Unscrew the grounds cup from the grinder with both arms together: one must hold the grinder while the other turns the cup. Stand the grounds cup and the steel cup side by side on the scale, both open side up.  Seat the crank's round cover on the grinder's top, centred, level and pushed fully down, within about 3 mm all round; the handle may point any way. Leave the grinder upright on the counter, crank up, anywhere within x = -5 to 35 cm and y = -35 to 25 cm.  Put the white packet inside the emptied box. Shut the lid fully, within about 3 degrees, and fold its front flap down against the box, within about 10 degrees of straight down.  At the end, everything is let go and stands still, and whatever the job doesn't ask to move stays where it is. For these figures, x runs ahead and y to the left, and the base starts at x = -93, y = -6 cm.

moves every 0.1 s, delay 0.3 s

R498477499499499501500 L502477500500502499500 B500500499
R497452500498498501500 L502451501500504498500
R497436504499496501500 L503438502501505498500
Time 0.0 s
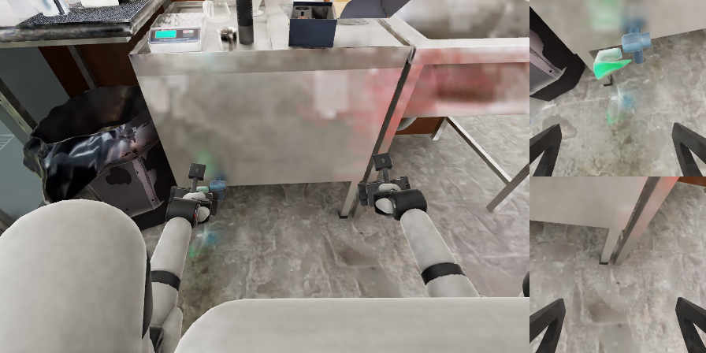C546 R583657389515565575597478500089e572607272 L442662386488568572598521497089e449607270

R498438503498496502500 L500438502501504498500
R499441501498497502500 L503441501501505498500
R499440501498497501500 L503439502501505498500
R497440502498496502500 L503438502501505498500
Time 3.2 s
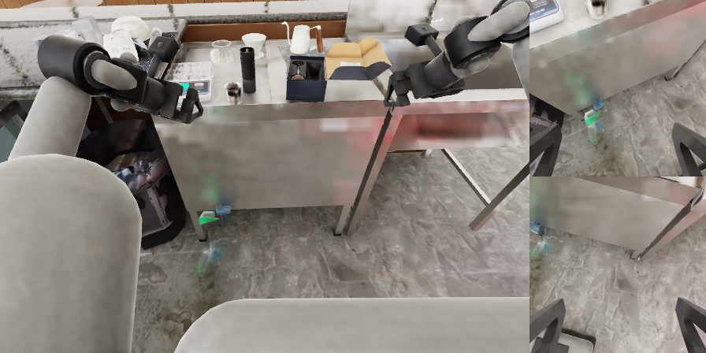C546 R572575383486582556595496530089e597561290 L449577379529567569592500461089e419572275

R499469498498502500500 L505472498500504500500e495458493
R500457499498500500500 L510469497500509500500e489449491
R499470498498502500500 L506478497500507500500
R500456499499501500500 L507473495500509501500
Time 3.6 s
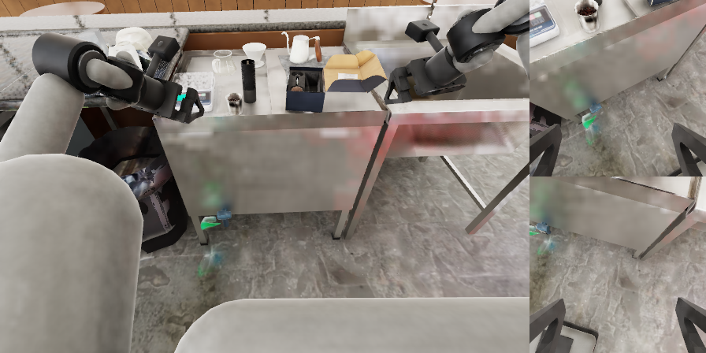C546 R573572381485583554595498530089e597556289 L453575379537567565587499452089e415566275

R496458496499498501500 L515467493500515501500
R491455496500494501500 L518463492500518501500
R489472495502489502500 L517458494502518502500
R484485494505484503500e524459478 L517461494502518502500
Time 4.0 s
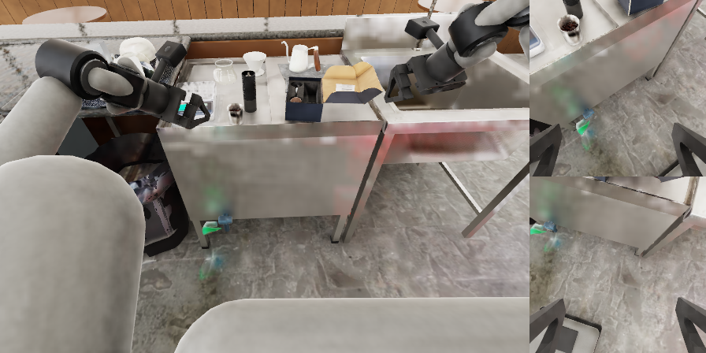C546 R576567380482584551594500533089e604549288 L462575375546567558580497440089e417558272

R486496492506483503500e524466474 L509479496501511501500
R488496492506484503500 L500490500
R487495493506484503500 L498498501
R483497492505482503500 L499498501
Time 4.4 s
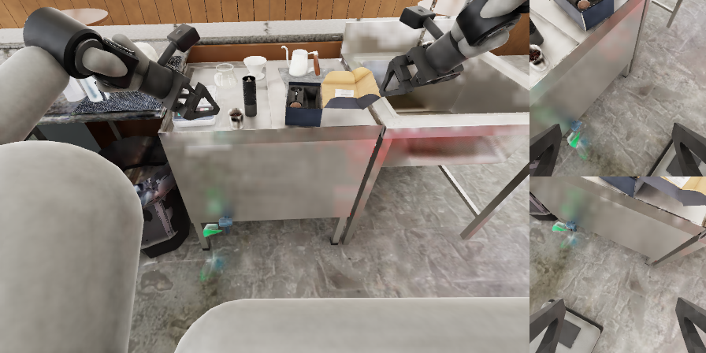C546 R568571378467581549586503552089e609545284 L468570373558566547564499423089e414553272

R483501492504483503500 L499498501
R487501493504487503500 L500498500
R489501494503489502500 L500498500
R493501495502493501500 L500497500
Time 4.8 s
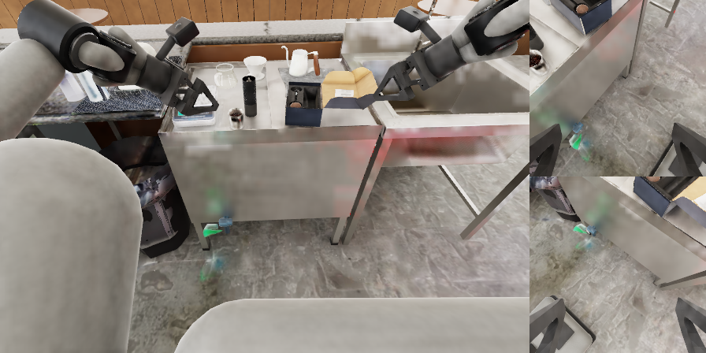C546 R562569376452575546571502570089e614540278 L468570373558566547564499423089e413552272

R494499496502494501500 L500497501
R493498496502493501500 L500497500
R492498496502493501500 L500498500
R491499495502492502500 L500497500
